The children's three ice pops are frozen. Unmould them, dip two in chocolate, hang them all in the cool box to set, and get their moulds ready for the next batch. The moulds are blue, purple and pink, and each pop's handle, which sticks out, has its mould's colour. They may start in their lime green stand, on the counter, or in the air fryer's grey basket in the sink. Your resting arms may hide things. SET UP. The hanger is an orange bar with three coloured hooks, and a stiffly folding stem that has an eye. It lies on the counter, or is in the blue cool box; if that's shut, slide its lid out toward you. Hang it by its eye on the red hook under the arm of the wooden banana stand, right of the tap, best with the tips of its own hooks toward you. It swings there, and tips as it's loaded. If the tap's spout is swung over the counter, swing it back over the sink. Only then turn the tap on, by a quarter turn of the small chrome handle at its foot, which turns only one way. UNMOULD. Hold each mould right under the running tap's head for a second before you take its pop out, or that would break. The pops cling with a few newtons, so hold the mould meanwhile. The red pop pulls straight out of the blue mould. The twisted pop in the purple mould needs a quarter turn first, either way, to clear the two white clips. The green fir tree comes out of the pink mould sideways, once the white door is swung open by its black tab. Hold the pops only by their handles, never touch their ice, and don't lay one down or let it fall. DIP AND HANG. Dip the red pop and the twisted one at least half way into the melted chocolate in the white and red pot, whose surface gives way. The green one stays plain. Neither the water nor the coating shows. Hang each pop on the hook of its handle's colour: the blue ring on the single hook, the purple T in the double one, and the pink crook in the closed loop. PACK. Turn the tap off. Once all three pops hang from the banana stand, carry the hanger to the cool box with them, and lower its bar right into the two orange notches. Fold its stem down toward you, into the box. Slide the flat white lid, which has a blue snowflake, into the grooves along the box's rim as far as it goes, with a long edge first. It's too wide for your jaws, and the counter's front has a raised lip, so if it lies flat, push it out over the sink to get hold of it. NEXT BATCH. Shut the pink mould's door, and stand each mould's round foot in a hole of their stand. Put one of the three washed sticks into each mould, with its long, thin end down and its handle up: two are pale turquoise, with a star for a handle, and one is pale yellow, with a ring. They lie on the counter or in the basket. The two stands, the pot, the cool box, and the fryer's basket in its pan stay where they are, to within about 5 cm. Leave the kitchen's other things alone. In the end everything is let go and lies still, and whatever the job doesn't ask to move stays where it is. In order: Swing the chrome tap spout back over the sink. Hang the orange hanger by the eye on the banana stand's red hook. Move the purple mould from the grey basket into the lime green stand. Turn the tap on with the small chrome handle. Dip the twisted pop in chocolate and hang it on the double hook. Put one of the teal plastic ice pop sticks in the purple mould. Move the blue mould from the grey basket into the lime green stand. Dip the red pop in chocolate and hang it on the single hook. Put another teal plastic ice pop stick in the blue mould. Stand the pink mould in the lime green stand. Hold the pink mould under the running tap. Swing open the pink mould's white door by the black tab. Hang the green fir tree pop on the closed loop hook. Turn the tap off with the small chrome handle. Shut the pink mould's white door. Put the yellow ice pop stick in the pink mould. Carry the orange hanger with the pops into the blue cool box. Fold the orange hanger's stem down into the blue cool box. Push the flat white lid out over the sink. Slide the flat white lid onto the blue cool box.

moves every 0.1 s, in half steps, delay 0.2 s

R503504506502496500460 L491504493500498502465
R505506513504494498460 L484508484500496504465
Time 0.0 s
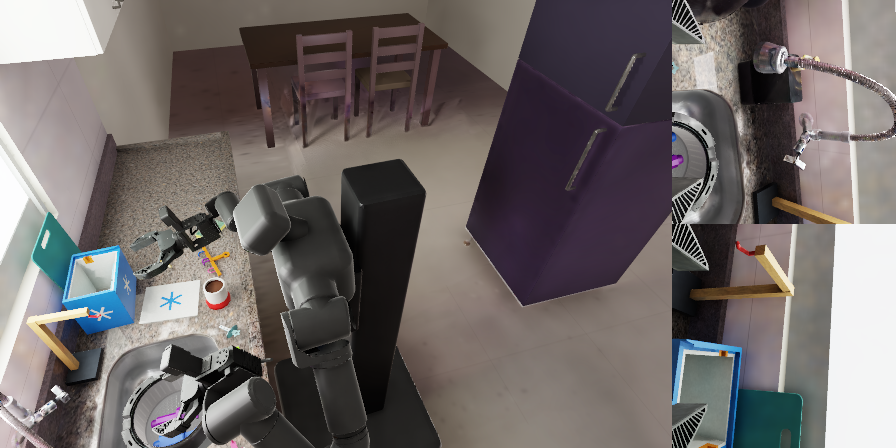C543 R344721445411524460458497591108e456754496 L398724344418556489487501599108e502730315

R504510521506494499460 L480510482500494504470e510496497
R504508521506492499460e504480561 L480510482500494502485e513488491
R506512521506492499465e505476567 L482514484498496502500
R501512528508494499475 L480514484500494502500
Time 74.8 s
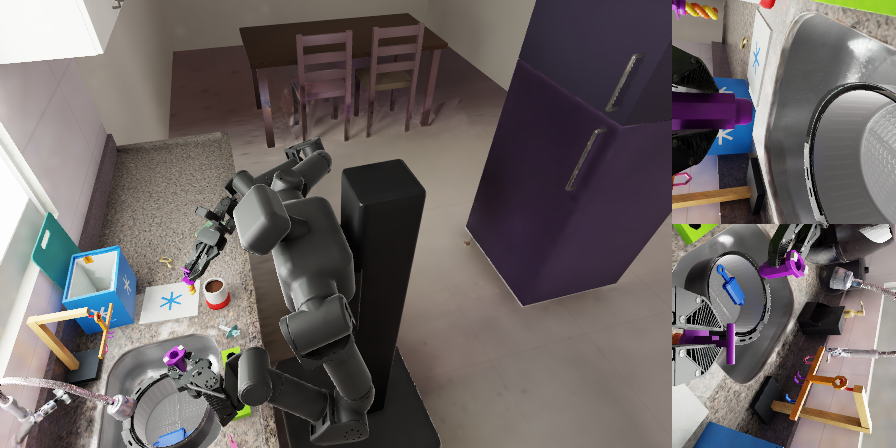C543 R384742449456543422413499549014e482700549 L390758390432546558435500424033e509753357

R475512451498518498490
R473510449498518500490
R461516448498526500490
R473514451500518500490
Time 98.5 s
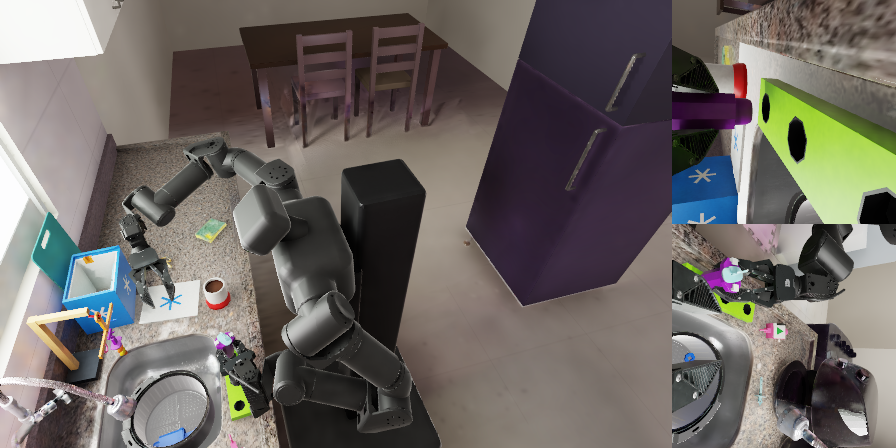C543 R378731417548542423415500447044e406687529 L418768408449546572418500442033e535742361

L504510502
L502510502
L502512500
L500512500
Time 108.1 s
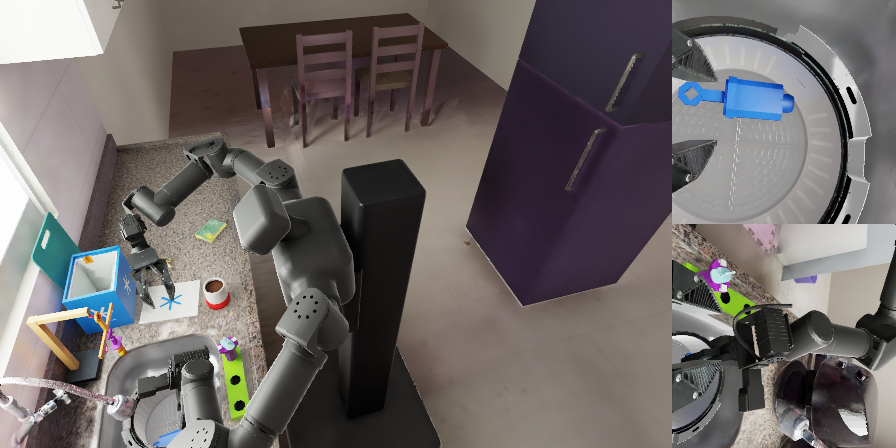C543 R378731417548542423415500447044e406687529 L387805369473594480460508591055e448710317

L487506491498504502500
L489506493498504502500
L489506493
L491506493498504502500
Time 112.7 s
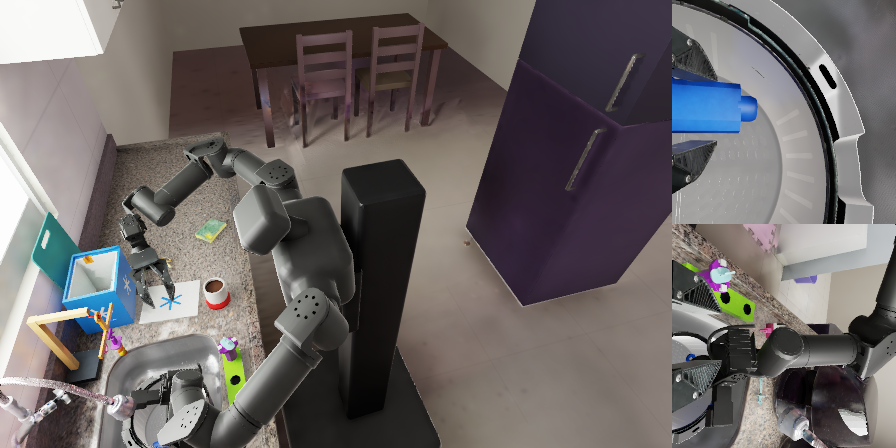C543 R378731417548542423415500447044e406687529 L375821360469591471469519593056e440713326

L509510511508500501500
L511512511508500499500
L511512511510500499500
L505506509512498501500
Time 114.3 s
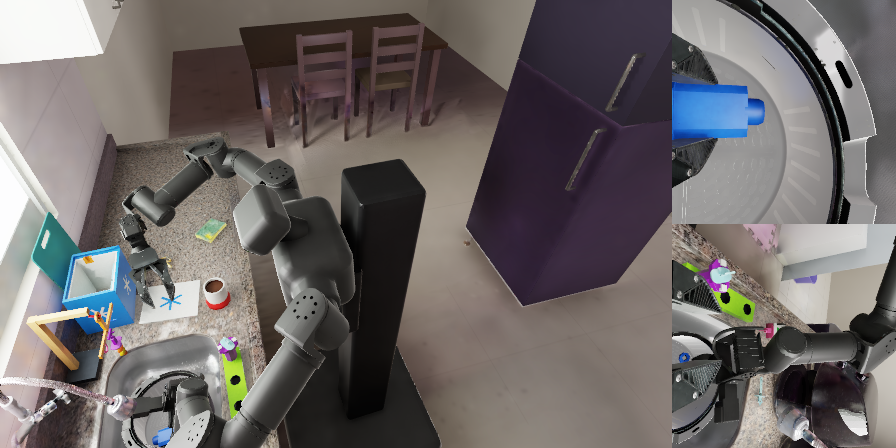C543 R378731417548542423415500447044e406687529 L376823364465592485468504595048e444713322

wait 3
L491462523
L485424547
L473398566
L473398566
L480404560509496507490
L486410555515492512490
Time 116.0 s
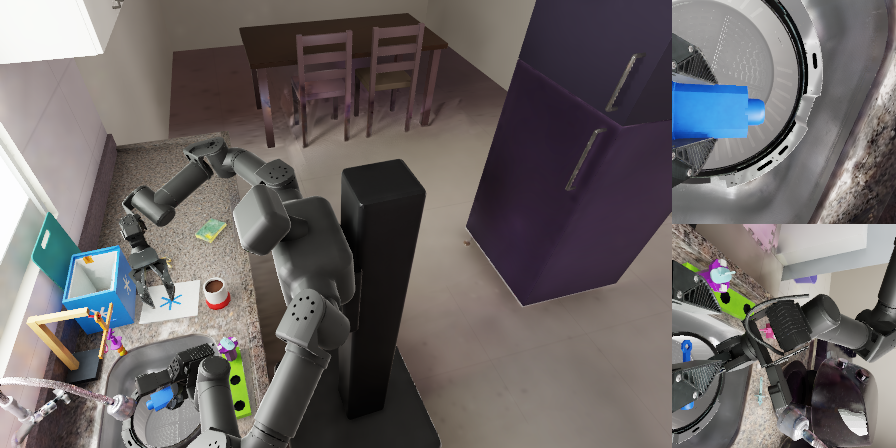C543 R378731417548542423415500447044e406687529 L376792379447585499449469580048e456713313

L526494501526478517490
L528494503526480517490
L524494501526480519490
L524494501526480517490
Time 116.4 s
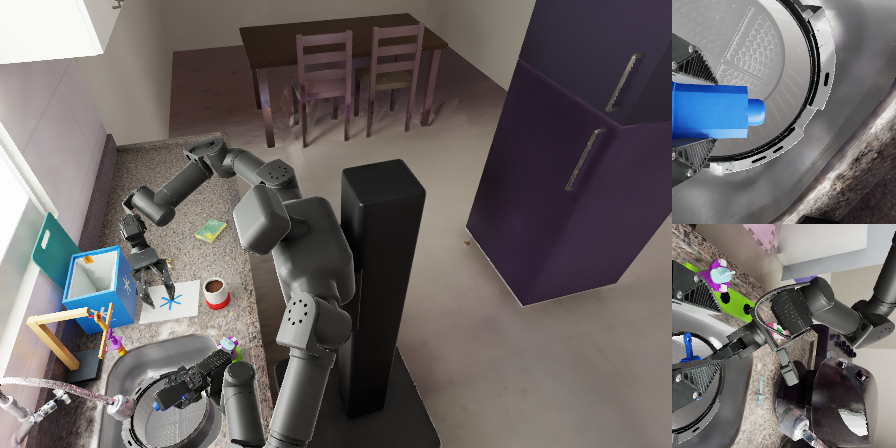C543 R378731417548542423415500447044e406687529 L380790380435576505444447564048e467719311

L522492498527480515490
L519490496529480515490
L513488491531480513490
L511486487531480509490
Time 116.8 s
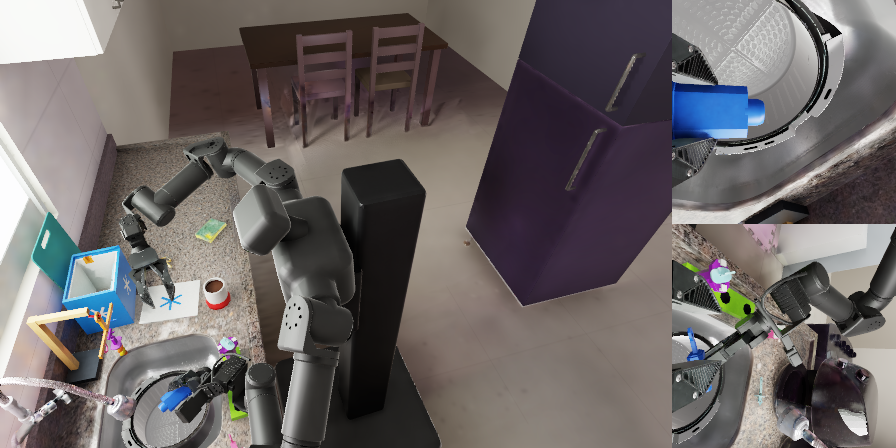C543 R378731417548542423415500447044e406687529 L384787379424565508444429544048e476724311

L504480484531482509490
L502478482531484509490
L496474477533484508490
L492472477536484506490
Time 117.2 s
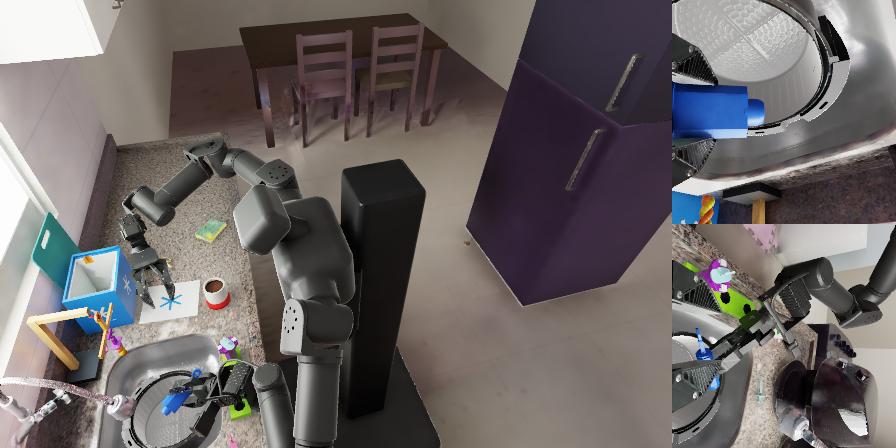C543 R378731417548542423415500447044e406687529 L386784376418556512446418518048e484725310

L487466472536486506490
L483466470534488506490
L480462466534488506490
L479462468536488504490e537476488
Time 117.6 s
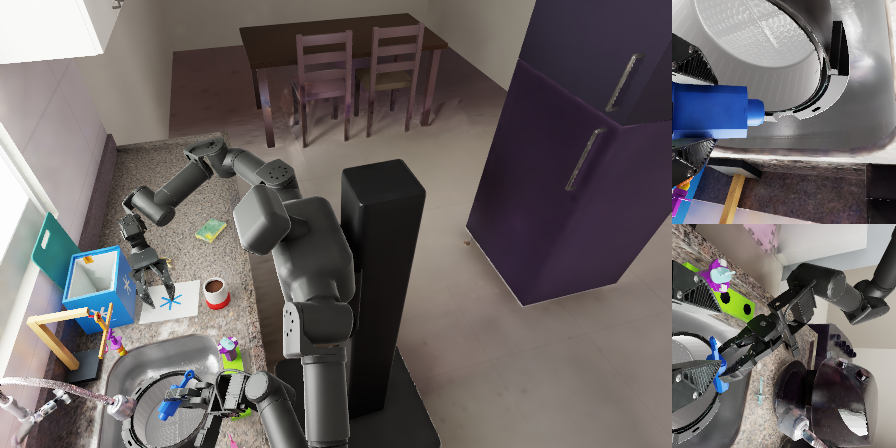C543 R378731417548542423415500447044e406687529 L384779372415550517448415491048e492721307

L478462465536488504490e537480492
L478468461536488504490
L478468459534488504490
L478468459534488504490
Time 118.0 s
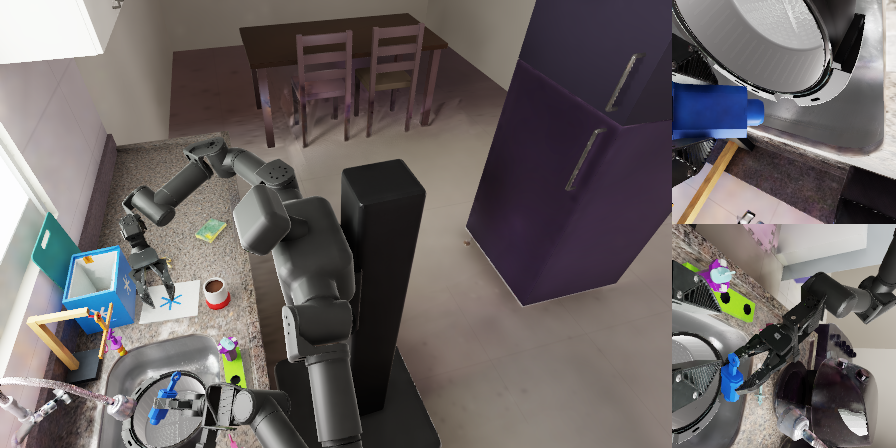C543 R378731417548542423415500447044e406687529 L381772367413543523452420464048e499717305

L482472462536486502490
L484476458538484500490e578584579
L484474458538486502490e564588593
L483470454538484504490
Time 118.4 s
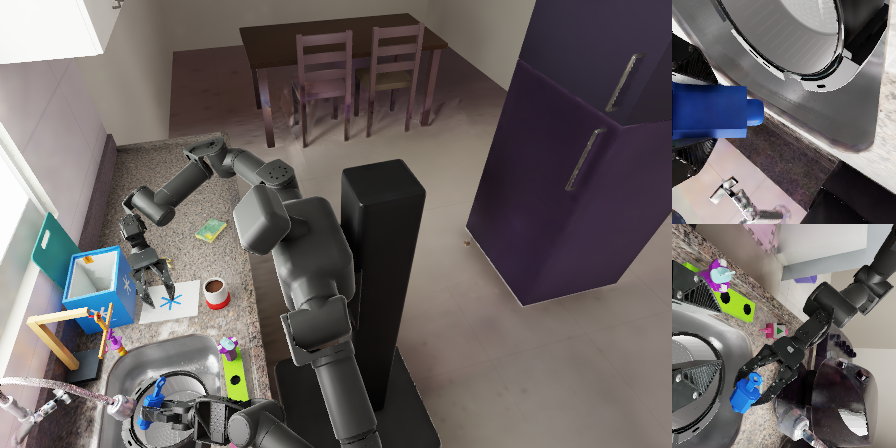C543 R378731417548542423415500447044e406687529 L377766361411536526455429445048e508721308

L489482467522488502490
L496492485506496501490e507520525
Le503510512
L498498496
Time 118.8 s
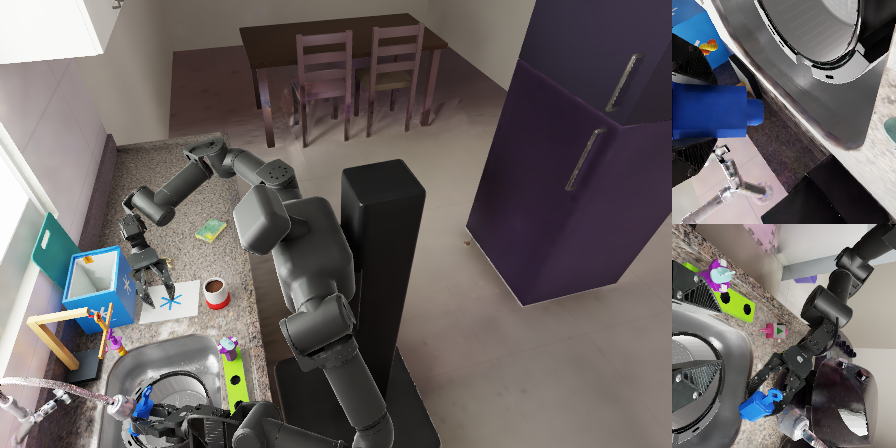C543 R378731417548542423415500447044e406687529 L374761355408530526461444427048e517735324

hold
hold
hold
hold
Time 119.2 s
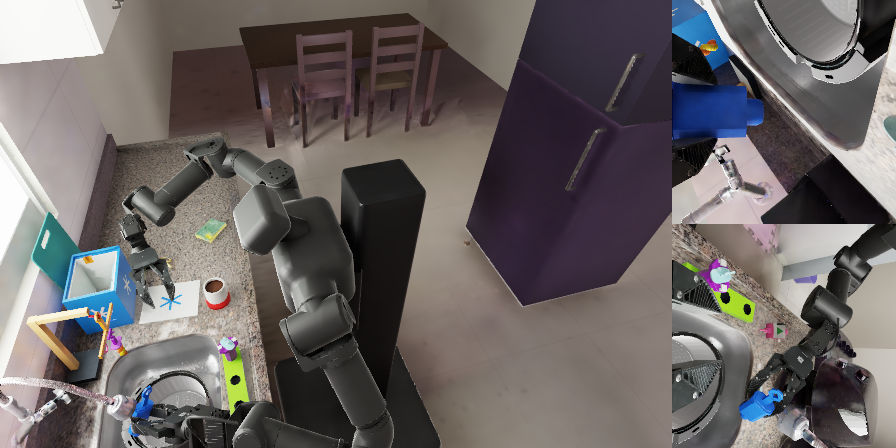C543 R378731417548542423415500447044e406687529 L374761355408530526461444427048e518736325

hold
hold
hold
hold
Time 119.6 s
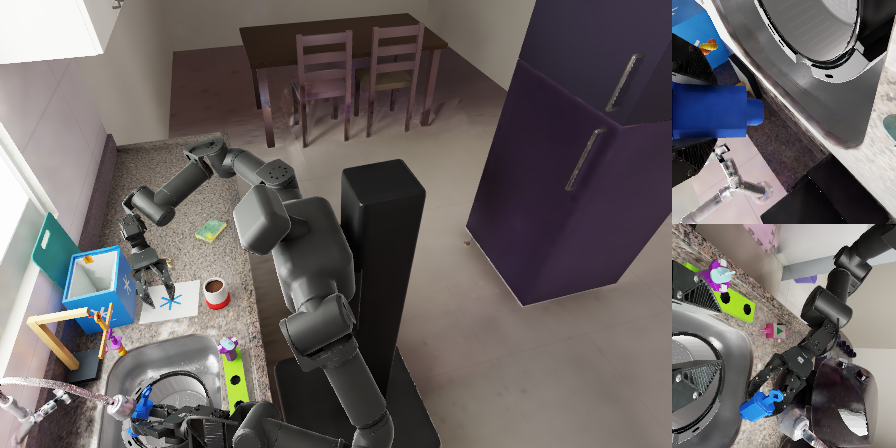C543 R378731417548542423415500447044e406687529 L374761354408530526461444427048e518736325

hold
hold
hold
hold
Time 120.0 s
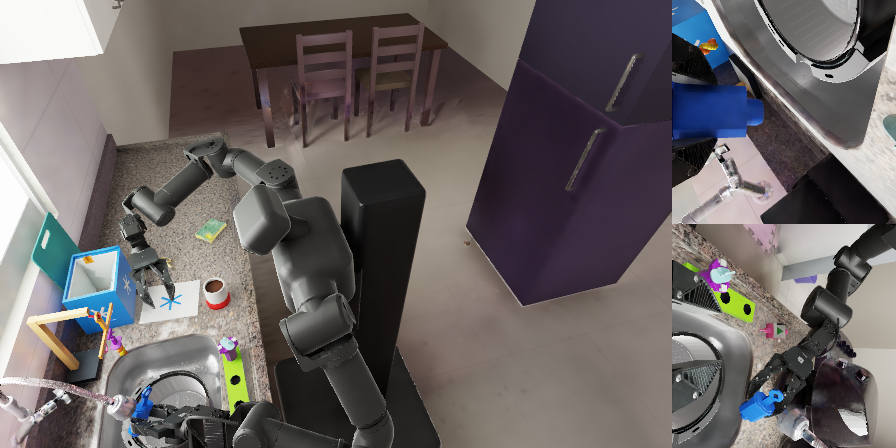C543 R378731417548542423415500447044e406687529 L374761354408529526461444427048e518736325

hold
hold
L500502504e500504504
L499508514503502494490e495510510
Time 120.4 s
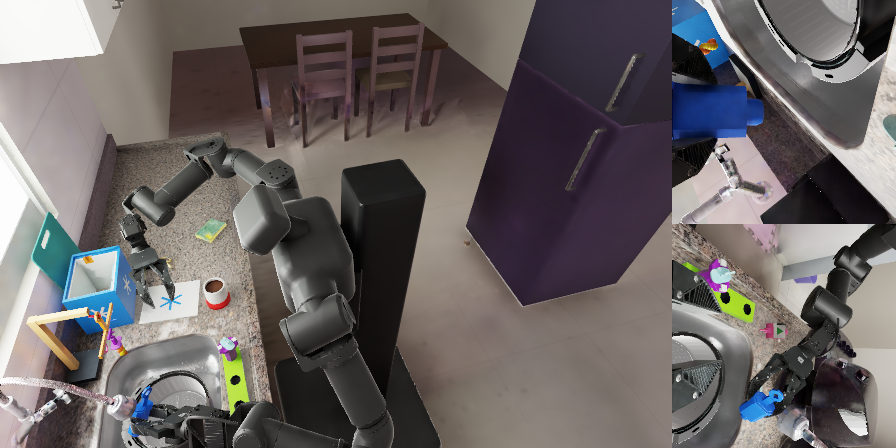C543 R378731417548542423415500447044e406687529 L374761354408530526461444427048e518736325

L499514526505506488490e488518517
L500510542507512487490e481526526
L500510554510514483490e476532534
L503508565514516479490e468536539
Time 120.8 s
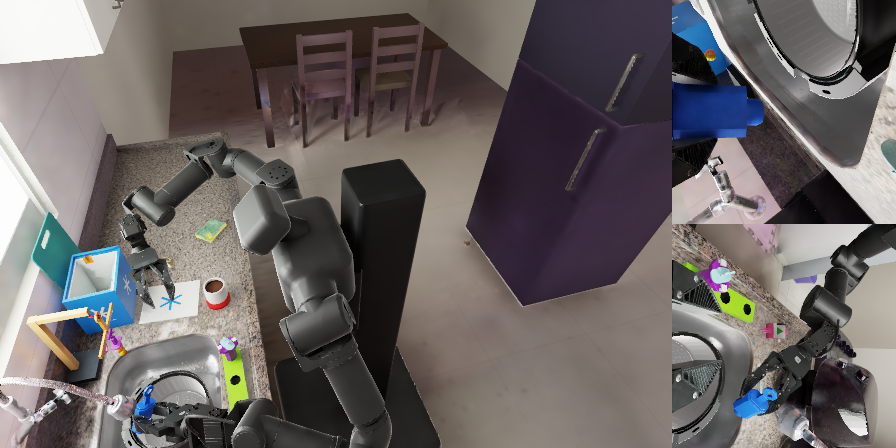C543 R378731417548542423415500447044e406687529 L375764358411535530455449427048e516739328

L506498575516520480490e463538544
L509490581518522480490e457538548
L513478588520522478490e453536549
L519468590522524480490e449532549
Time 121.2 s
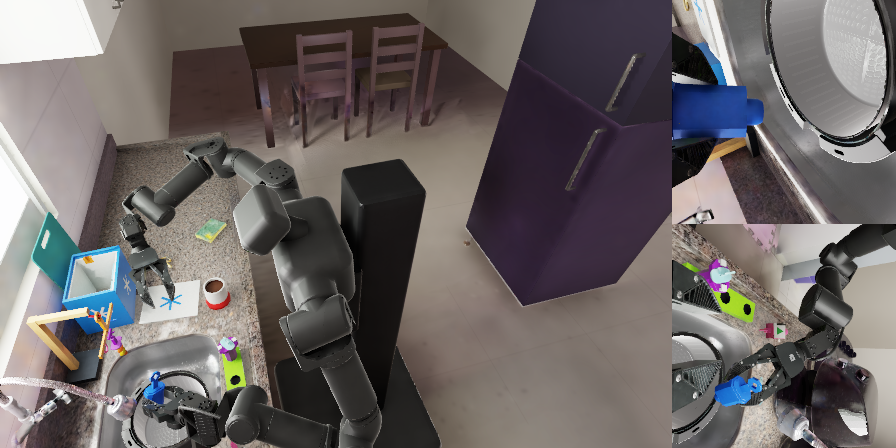C543 R378731417548542423415500447044e406687529 L377768370421544543440463429048e511745335

L521456589524526484490e451526547
L524456581522524484490e453522543
L522452573519522488490e456516540
L522452563517520492490e462512534
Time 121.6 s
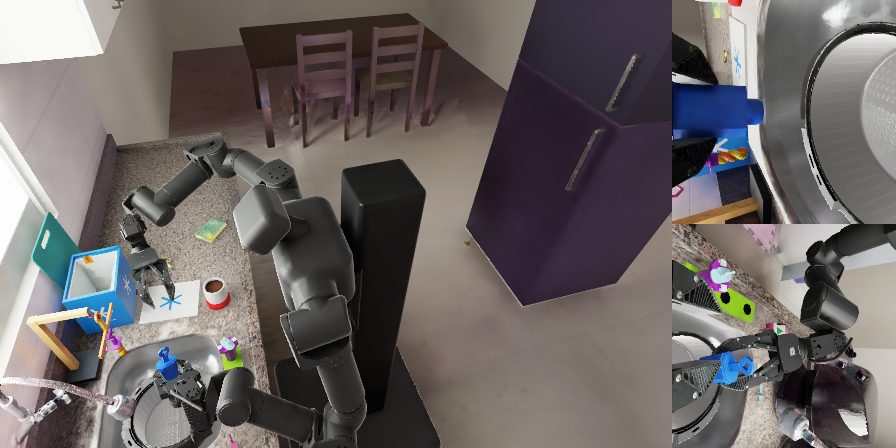C543 R378731417548542423415500447044e406687529 L383763390441547566422488439048e501752346

L517462544513514493490e471508525
L509474527508508497490e482504514
L503486510e493502505
L500494504
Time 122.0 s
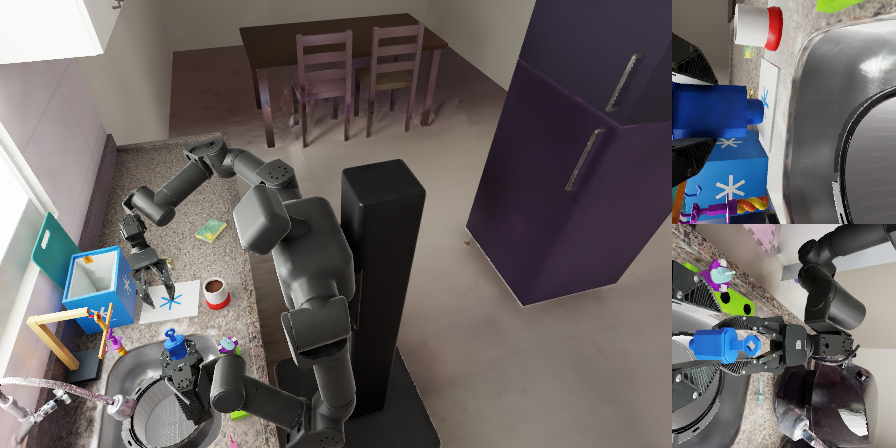C543 R378731417548542423415500447044e406687529 L387755401453542577415500448048e494754352

hold
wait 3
R512514477
R527526453
R528524463
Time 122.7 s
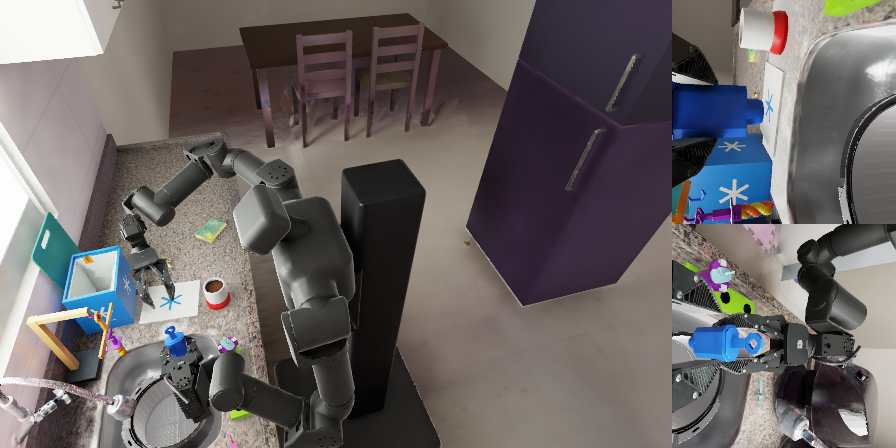C543 R378732416548542423415500447044e406687528 L387754402454542578414501449048e493754353

R526522467498498498500
R522524462
R528524463
R516514480
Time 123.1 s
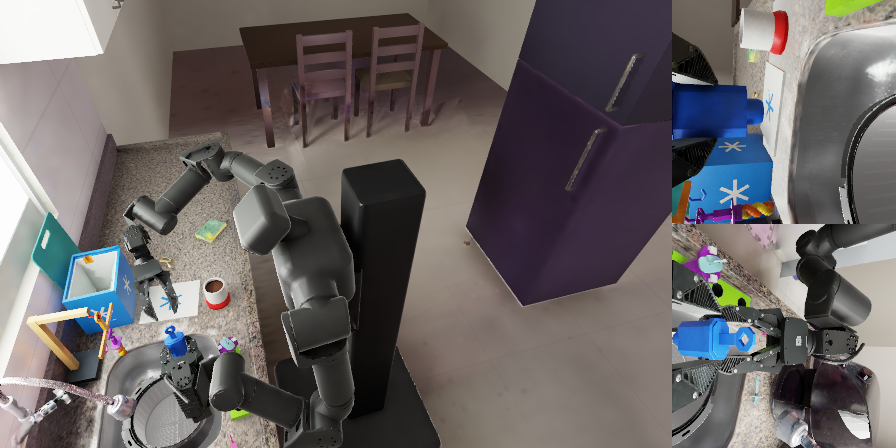C543 R381735409548542423415499447044e404688526 L387754402454542578414501449048e493754353

R512512483
R512514483
R516514482
R514510485
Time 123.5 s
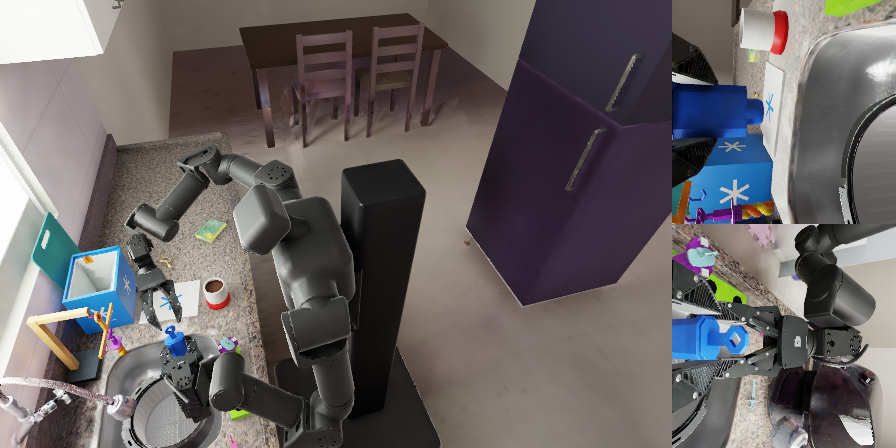C543 R385739403548541423415499447044e402690523 L387754402454542578414501449048e493754353

R511508487
R509508489
R509510489
R509510489e499514494
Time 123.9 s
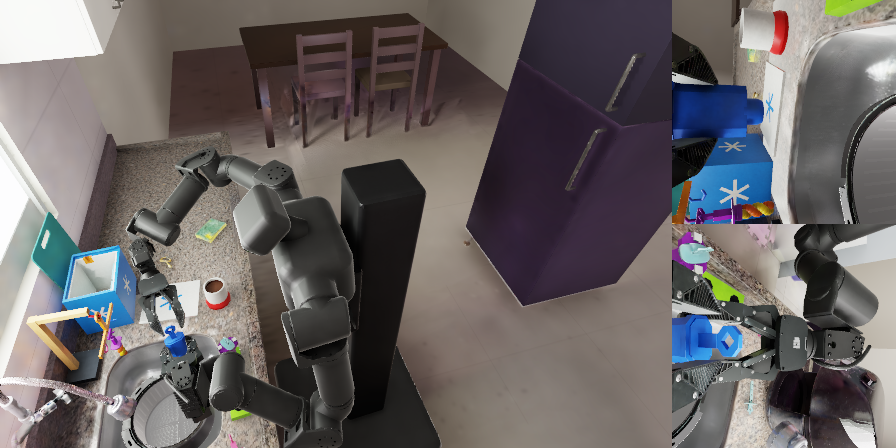C543 R387740400548541423415500447044e401691522 L387754402454542578414501449048e493754353

R507508493e499514494
R504502496500498500460
R502500498500498500460
R500500500500500500467
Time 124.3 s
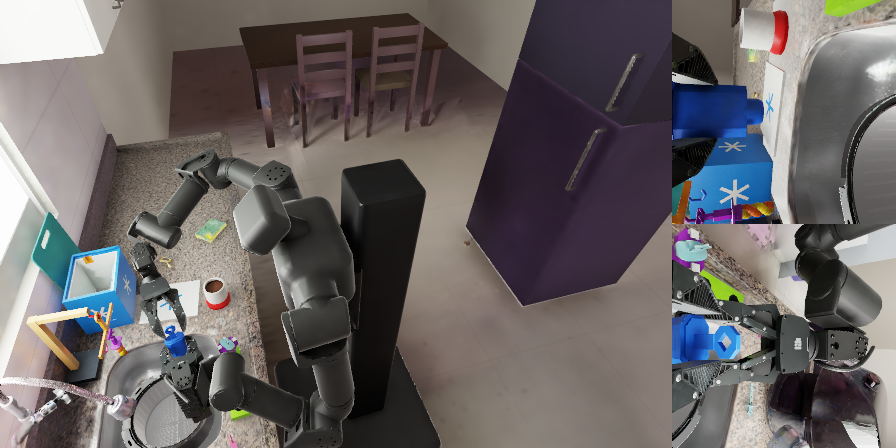C543 R389742399549541423416500446039e401693521 L387754402454542578414501449048e493754353

R498500500500500500486
R498500500500500500487
R498500500500500500487
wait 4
R500488500
R500478500
R500462500
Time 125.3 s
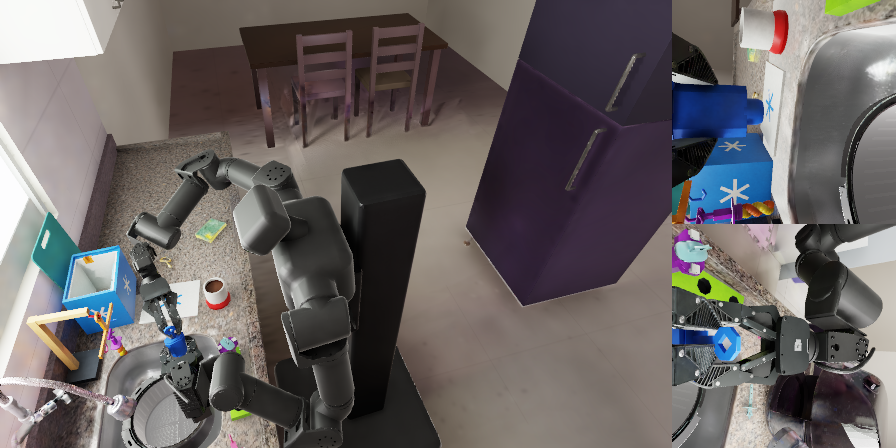C543 R389742398549542424416500446014e401692520 L387754402454542578414501449048e493754353

R498450500 L500504498
R498438500 L502504498
R502434500
R502430500
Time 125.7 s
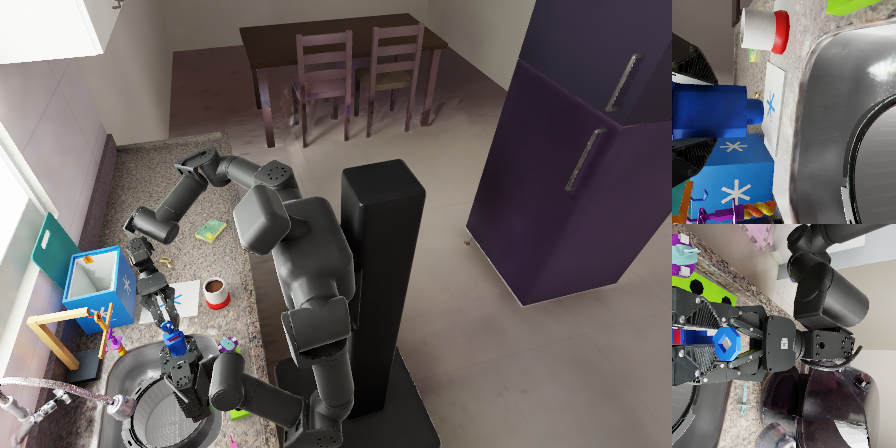C543 R388736398549542423416500446014e401690521 L387754402454541578414500449048e493754353

R500432502
R500458502
R502484500e502504502
R506500501e502510502
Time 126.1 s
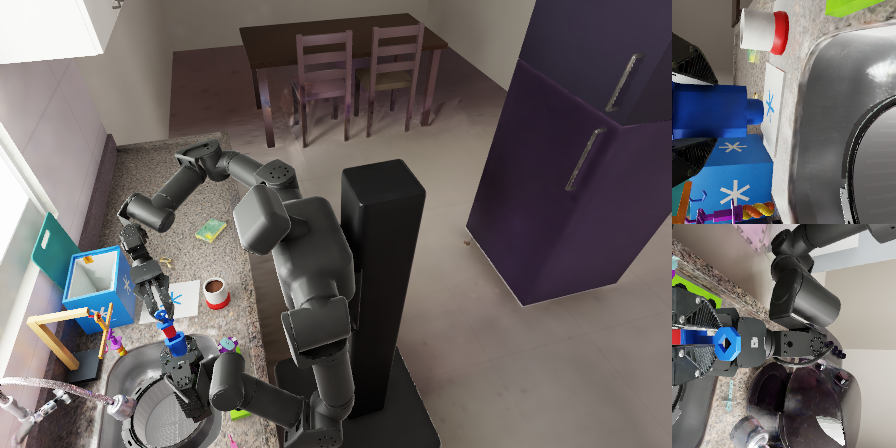C543 R388722399549541423416500446014e401685523 L387754402454542578414501449048e493754353

R506500501
R504502502
hold
hold
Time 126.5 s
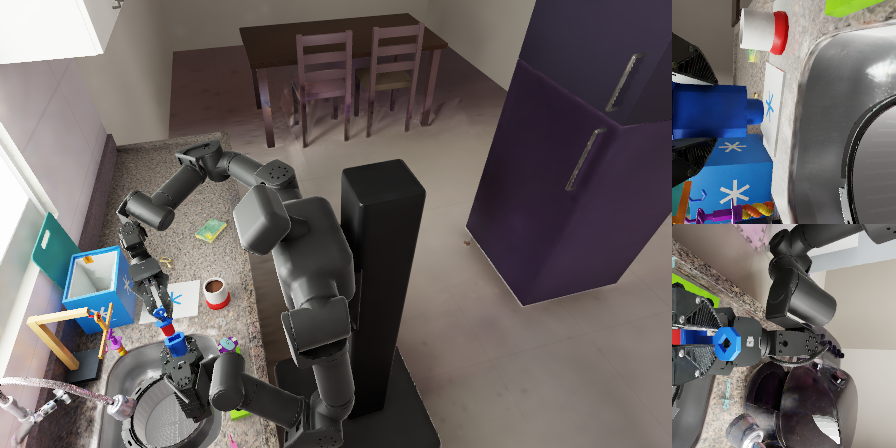C543 R388721399549541423416500446014e402686523 L387754402454542578414501449048e494754353

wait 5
L504502498e508500503
L517506492504498500490e531502509
L538512482508494501490e564500521
L557518474510490501490e593494530
L574524466508488501490e613486536
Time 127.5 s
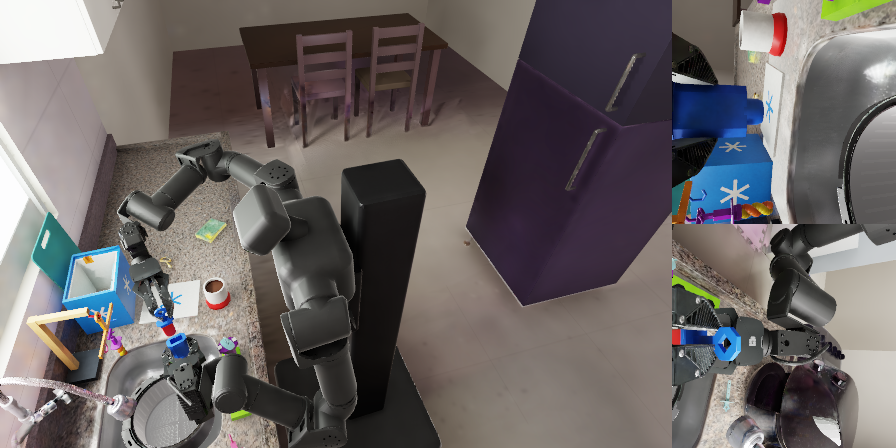C543 R388721399549541424416500446014e402686523 L390755401453540578414501448048e498754354

L587526457504486498490e625472539
L595526454502486498490e626458542
L599522456498486498490e622446541
L597520458494488495490e611440536
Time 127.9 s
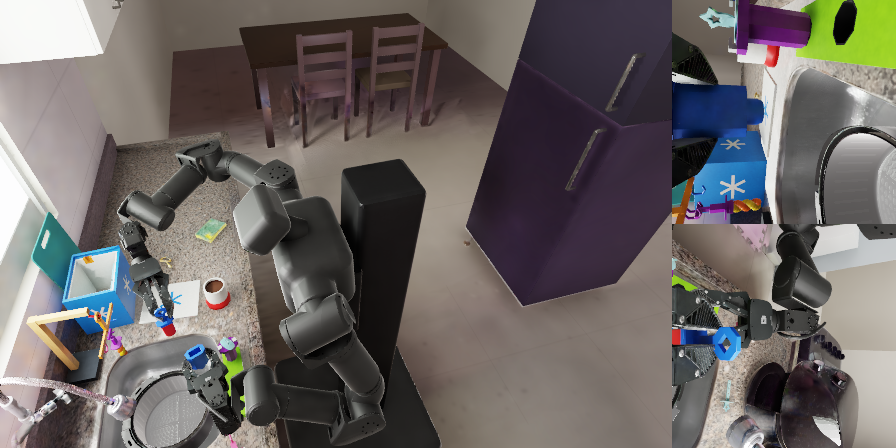C543 R388721399549541424416500446014e402686523 L404758393446536576419501442048e519750361

L584514467494492495490e589440530
L567508475494494495490e566450521
L542504486496496496490e541466514
L517502496e517486508
